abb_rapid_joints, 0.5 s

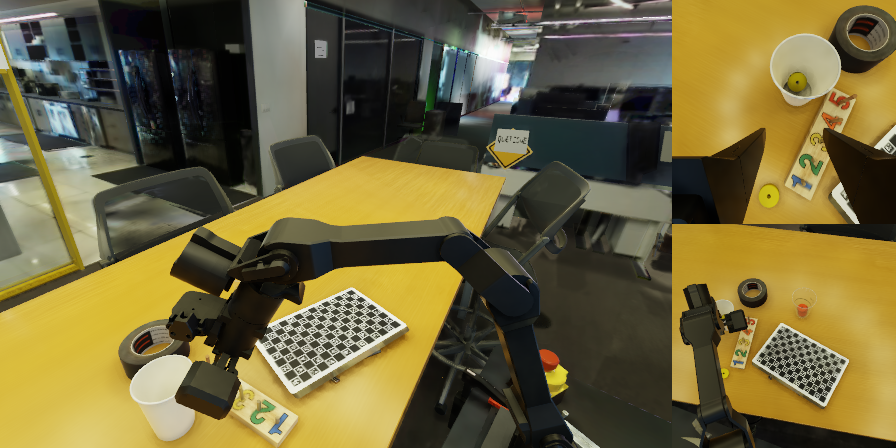R joints 40 115 109 -54 0 1, 383 321 143, 37 31 -88, 63 -78 -1, 53. Camera 36 457 542, 60 -68 -42, -74 -67 3
MoveAbsJ [40.1,115.4,108.7,-54.3,0.3,1.4], vmax, fine, tool0;
g_MoveTo 53.0;

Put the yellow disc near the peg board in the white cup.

MoveAbsJ [45.9,97.6,75.2,-47.5,1.2,4.2], vmax, fine, tool0;
g_MoveTo 52.7;
